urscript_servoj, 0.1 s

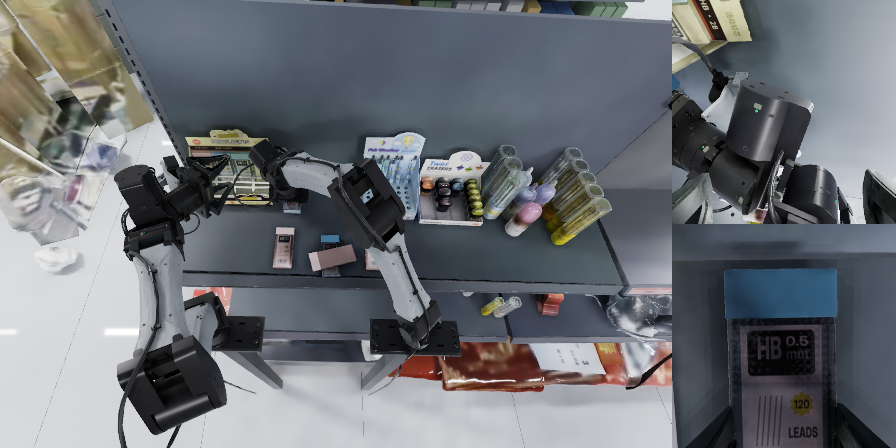R joints 45 128 97 -42 17 43, 380 84 27, 40 0 -92, 0 -100 0, 47. L joints 24 45 32 -9 55 -72, 280 203 246, 81 -54 -22, 18 -12 98, 75. Camera -181 -26 844, 50 -1 -87, 2 -100 3
servoj([0.7924, 2.2315, 1.6851, -0.7274, 0.2957, 0.7498]) # right
rq_move(134) # right
servoj([0.4122, 0.7928, 0.5642, -0.1548, 0.9626, -1.2516]) # left
rq_move(61) # left

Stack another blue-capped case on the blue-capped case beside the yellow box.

rq_move(153) # right
rq_move(60) # left
